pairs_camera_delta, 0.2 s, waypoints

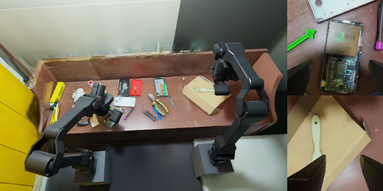R 378 -44 836, 19 55 81, -13 83 -54, 41. L -182 92 873, 21 24 95, 89 36 -29, 67. Camera 854, -2 -52 -85

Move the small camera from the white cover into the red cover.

R: position x=+0 y=+0 z=+0 rotation rx=+0.0 ry=+0.1 rz=+0.5 grip=+1 | L: position x=+2 y=-7 z=+3 rotation rx=-2.2 ry=-1.4 rz=-2.5 grip=+1
